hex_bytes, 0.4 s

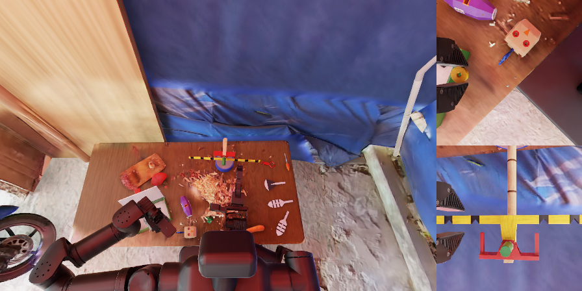R 90 1030 383, 11 -1 99, 0 -100 -1, 32. L -283 1146 138, -1 100 -6, -69 -5 -72, 24. Camera 1268, -1 90 44, 100 1 0

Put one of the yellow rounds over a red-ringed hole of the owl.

800800800800800800B3392E75480C80E7D2B9DFFF
